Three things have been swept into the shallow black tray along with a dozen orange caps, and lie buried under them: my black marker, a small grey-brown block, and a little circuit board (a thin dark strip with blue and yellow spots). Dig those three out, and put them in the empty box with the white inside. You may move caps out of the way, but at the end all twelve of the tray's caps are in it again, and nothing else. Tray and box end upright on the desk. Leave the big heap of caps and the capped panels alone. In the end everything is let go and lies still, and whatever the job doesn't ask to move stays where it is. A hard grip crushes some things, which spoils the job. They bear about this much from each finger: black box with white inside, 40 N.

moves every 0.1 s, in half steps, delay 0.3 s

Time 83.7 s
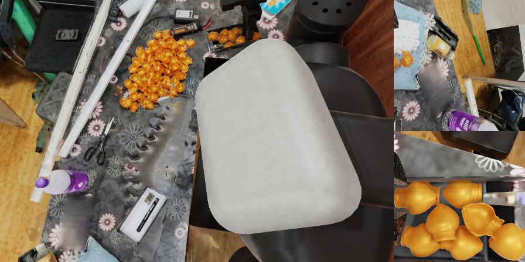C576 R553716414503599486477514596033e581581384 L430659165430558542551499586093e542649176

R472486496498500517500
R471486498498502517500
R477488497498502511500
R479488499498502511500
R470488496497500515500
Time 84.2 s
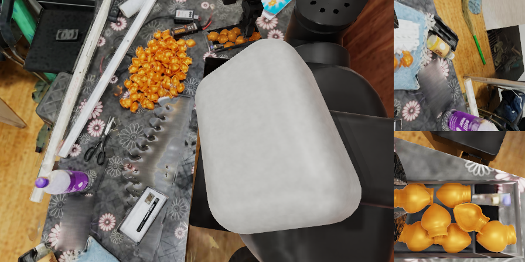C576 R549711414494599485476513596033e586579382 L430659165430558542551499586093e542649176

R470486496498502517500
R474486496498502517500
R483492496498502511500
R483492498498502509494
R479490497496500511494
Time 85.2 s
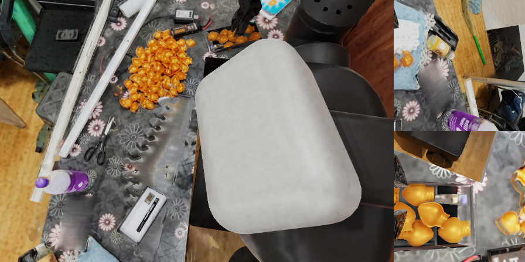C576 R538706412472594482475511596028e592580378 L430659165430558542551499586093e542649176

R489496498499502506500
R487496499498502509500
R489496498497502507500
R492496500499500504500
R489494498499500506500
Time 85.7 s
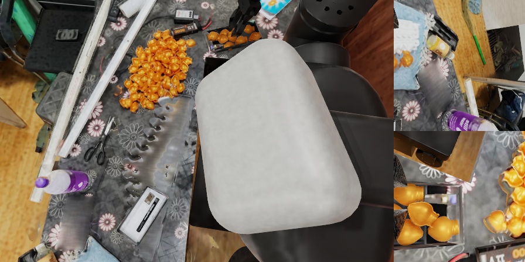C576 R535704411465592481474510596027e594581377 L430659165430558542551499586093e542649176

R491496498
R493496497499502504500
R489496498499500506500
R489496498499500506500
R492496500499500504500
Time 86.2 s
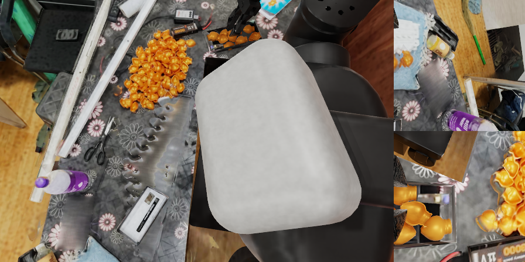C576 R533703411461590481474510596027e595582376 L430659165430558542551499586093e542649176

R491496498497502505500
R489496498497502507500
R491496498
R496498499
R496498501
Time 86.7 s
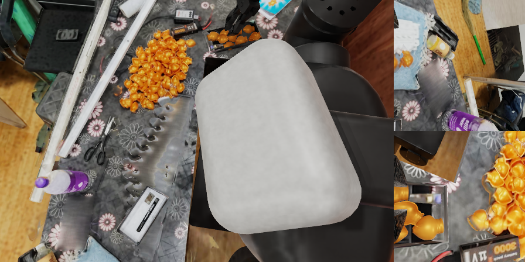C576 R530702410457588480474509596027e595583375 L430659165430558542551499586093e542649176

R496498501
R496498501
R496498501
R496498501
R496498501
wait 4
R493510497
R487520495502500498500
R486526493503500495500
R484524491503498495500
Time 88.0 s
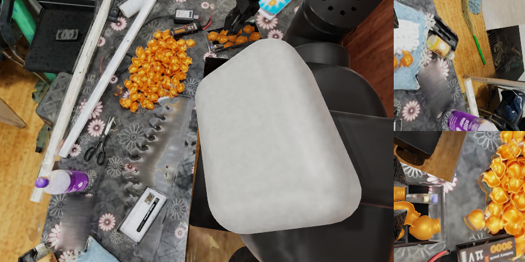C576 R529702410455587480474509596027e595584375 L430659165430558542551499586093e542649176

R486524491503498495500
R486524491
R488522491501500496500
R495516495
R492514494
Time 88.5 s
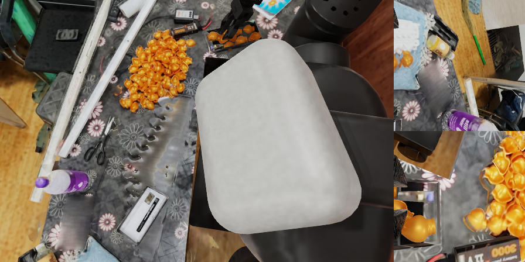C576 R525707409458589482475508596027e592586377 L430659165430558542551499586093e542649176

R493516495
R493516497502500498500
R493516497
R495514495
R495514497
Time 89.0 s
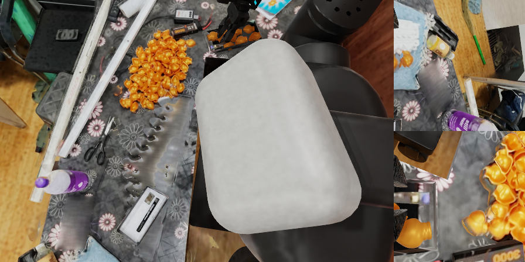C576 R523711408460590483475508597027e590588379 L430659165430558542551499586093e542649176

R496512499
R496510499
R498510498502500500500
R498510498
R497510497
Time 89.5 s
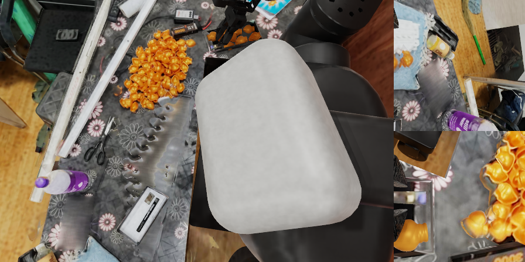C576 R521714407461590483475507597027e588589380 L430659165430558542551499586093e542649176

R498510498
R498510498502500498500
R498510498
R495508497
R497510497
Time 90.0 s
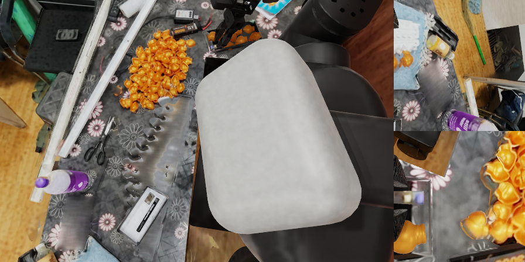C576 R521717407461591484475507597027e586590381 L430659165430558542551499586093e542649176

R498510498
R498508498
R500504500
hold
R502502500502500498481
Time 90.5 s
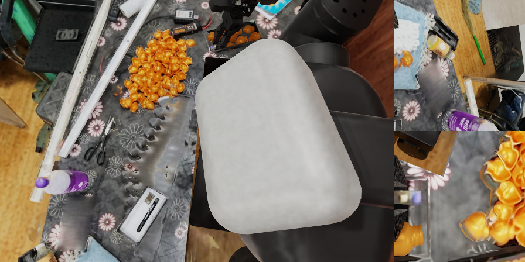C576 R519718406461591484475507597027e585591381 L430659165430558542551499586093e542649176

R502502500502500498481
R500500500500498500486
R502502502500500500491
R504502501500500500491
R502502500500500500491
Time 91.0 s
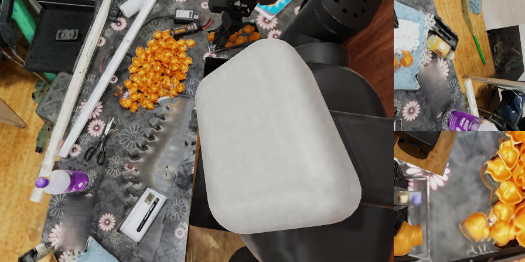C576 R519719406462591484475506597017e585591381 L430659165430558542551499586093e542649176

hold
hold
hold
hold
hold
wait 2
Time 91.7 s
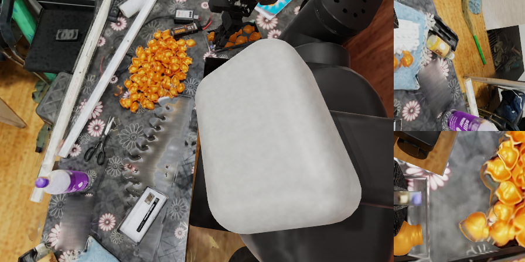C576 R519719406462591484475506597017e585591381 L430659165430558542551499586093e542649176

R500470500
R500440500
R471424490500496502490
R446424479500494502490
R421424469499490504490
R414430466498490502490
R410432465500490502490
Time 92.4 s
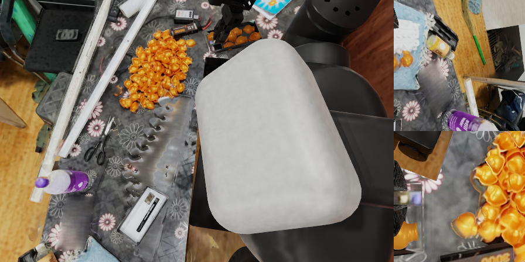C576 R516708405462591484474507596017e588586380 L430659165430558542551499586093e542649176

R405430462501488504490
R407430462499488504490
R407430462499488504490
R406428464501488504490
R405428462499488504490
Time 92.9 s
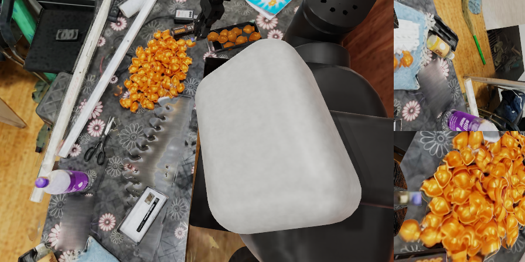C576 R496691396463591480467507594017e583582383 L430659165430558542551499586093e542649176

R403428463499488506490
R408430464501490504490
R444456478501494504490
R476480493
hold
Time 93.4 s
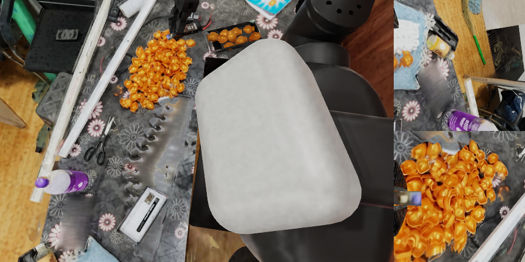C576 R474674387464590477459507591017e572581388 L430659165430558542551499586093e542649176

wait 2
R496500499e494500501
R484504491502496500490e482498504
R467510481504492499490e463496508
R454516468504490499490e445496511
R442522454504486501490e431496512
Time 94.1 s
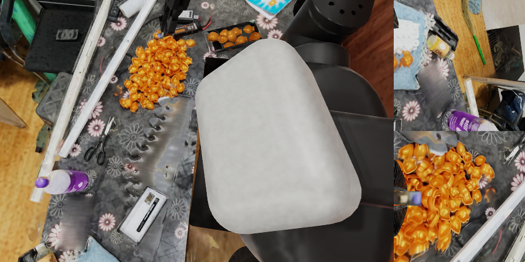C576 R468671385462590476457506590017e566581390 L430659165430558542551499586093e542649176

R430530438506484501490e414498509
R423536421506482501490e399502505
R418542400504480501490e388508497
R420550383504478501490e380514486
R424554364504478501490e375520475
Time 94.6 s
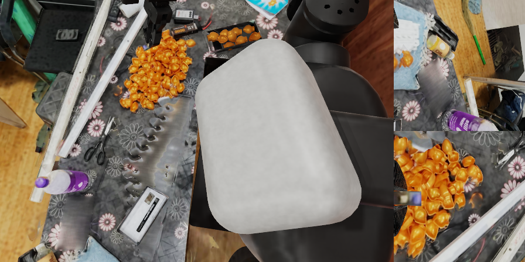C576 R452675375464590477447500585017e550581391 L430659165430558542551499586093e542649176

R433558341502478502490e374530461
R443560320498476502490e377536448
R455560305497478503490e382542435
R474560297497480503490e390548423
R492556286494480501490e402552412
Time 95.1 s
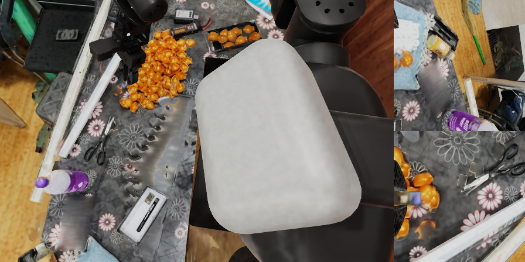C576 R432688341465590474433495574017e519585385 L430659165430558542551499586093e542649176

R508548283492480502490e412554403
R522540284490482502490e428554400
R538532290490486500490e440552397
R547524303489488498490e454548398
R553514320489488498490e466542403
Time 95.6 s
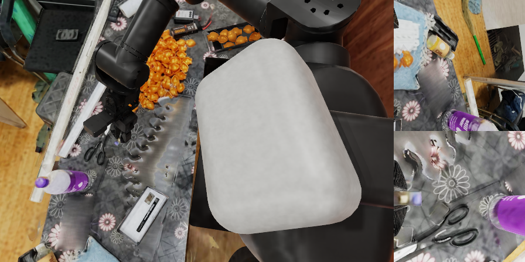C576 R427701288467588465421495561017e493597364 L430659165430558542551499586093e542649176

R556506342490490500490e476536413
R555502364492492500490e485530424
R549500392493494497490e490524437
R538498422496496499490e496518454
R520498454e498510472
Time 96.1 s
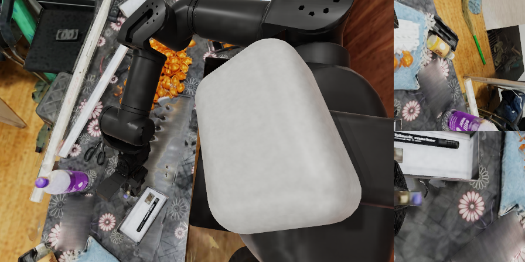C576 R438705242470584455415499553017e483608341 L430659165430558542551499586093e542649176

R512500479e499504488
R503502495
R503502497
R503502497
R503502497
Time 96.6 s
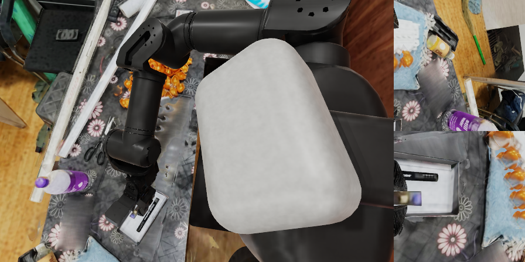C576 R444704228472583452414501551017e482611331 L430659165430558542551499586093e542649176

R503500497
R503500497
R503500497
R503500497
R503500497
R503500497
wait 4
R500510498
R499518496
R500524498
R500520498502500498490
R500518500
R498516498
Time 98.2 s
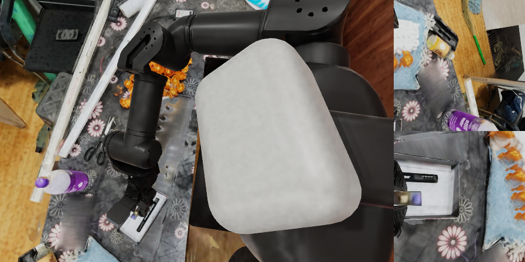C576 R445706227472583452414501551017e482612330 L430659165430558542551499586093e542649176

R498516500
R500510500e507516496
R500510502e510518498
R498508500
R495510505
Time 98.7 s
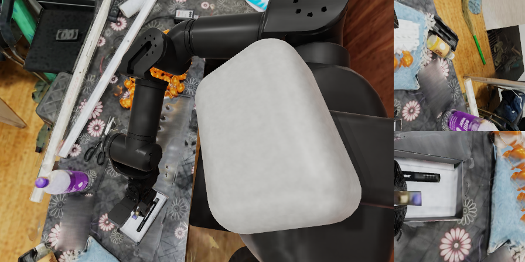C576 R445710227473584452414501551017e482614328 L430659165430558542551499586093e542649176

R495510503
R498510502
R500510502
R500510500
R498510500
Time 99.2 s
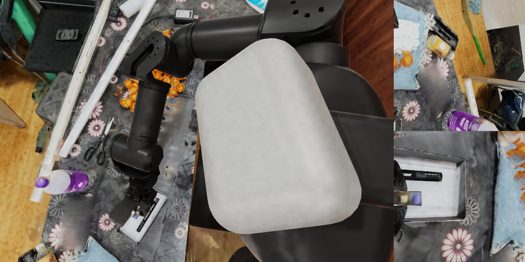C576 R444712227473583452414501552017e484616328 L430659165430558542551499586093e542649176

R500510500e510516498
R500510502e510516498
R500508500
R495508503
R497506503
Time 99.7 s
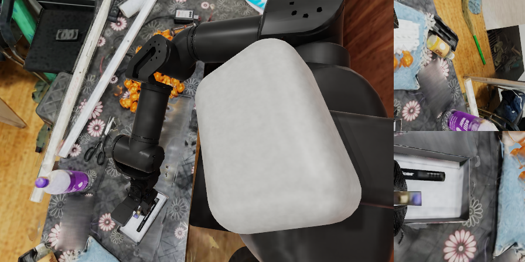C576 R445715227473584452414501551017e485618327 L430659165430558542551499586093e542649176

R498504502
hold
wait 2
R498502502502500500514
R498502502502500500508
R498502502500500500506
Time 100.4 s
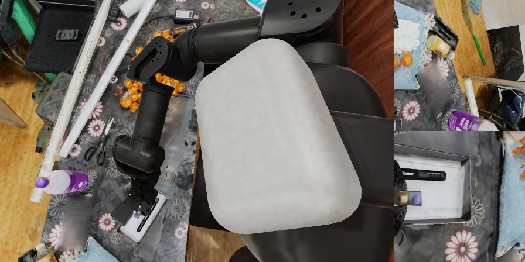C576 R445716227473583452414502551017e486619327 L430659165430558542551499586093e542649176

R495502505
R495502505
R497502505
R500480510
R501458514
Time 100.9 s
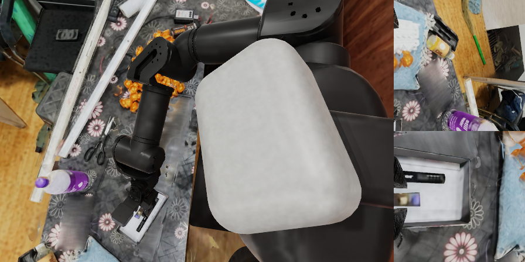C576 R445716226473583452414502551024e485619327 L430659165430558542551499586093e542649176

R503432524
R512420536
R516420544
R515418540
R515418540
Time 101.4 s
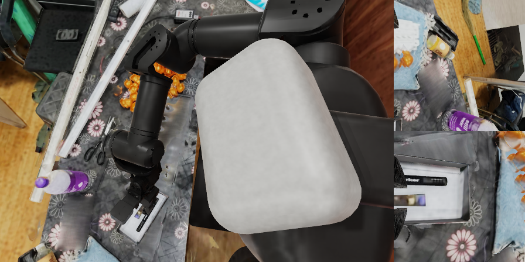C576 R447708230474584453414502551024e485615333 L430659165430558542551499586093e542649176

R516418542
R508450525
R497480507
R498494500
R496496501
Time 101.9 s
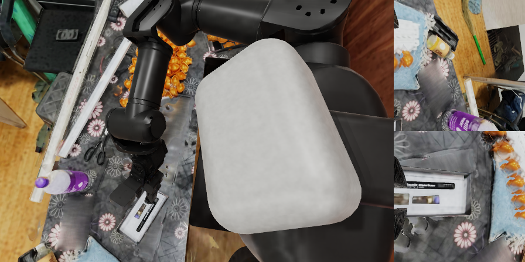C576 R453690240474584453414502551024e485608347 L430659165430558542551499586093e542649176

R496496501
R496496501
R496496501
R496496501
R496498501
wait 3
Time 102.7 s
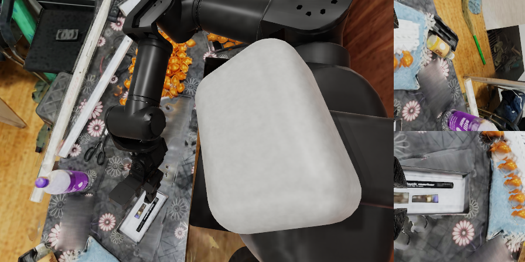C576 R453688241473584452414502551024e486607348 L430659165430558542551499586093e542649176

hold
hold
hold
hold
hold
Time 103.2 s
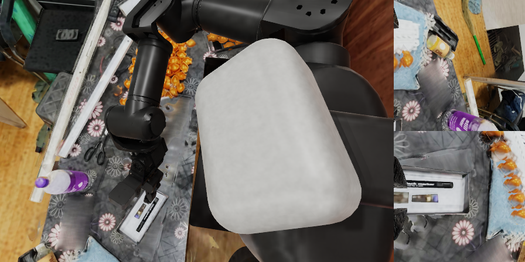C576 R453688241473584452414502551024e486607348 L430659165430558542551499586093e542649176

hold
hold
hold
hold
hold
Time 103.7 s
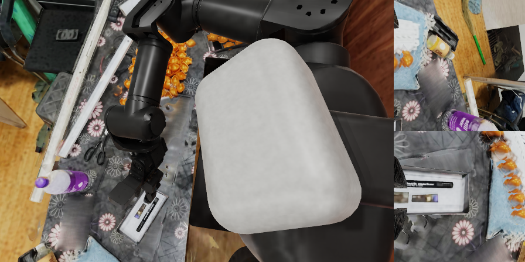C576 R453688241473584452414502551024e486607348 L430659165430558542551499586093e542649176

done
